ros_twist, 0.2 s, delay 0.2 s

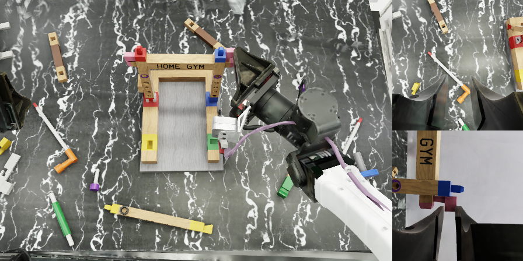R 405 -97 250, 64 76 -6, 4 4 100, 16. L 314 300 228, 81 -10 -57, -6 -99 10, 27. Camera 61 -27 803, 34 0 -94, 4 -100 2

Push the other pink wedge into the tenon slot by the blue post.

right_twist: {linear: {x: 0.002, y: -0.002, z: -0.007}, angular: {x: 0.00, y: 0.00, z: 0.00}}
right_gripper: {position: 0.000}
left_twist: {linear: {x: 0.000, y: 0.000, z: 0.000}, angular: {x: 0.00, y: 0.00, z: 0.00}}
left_gripper: {position: 0.026}
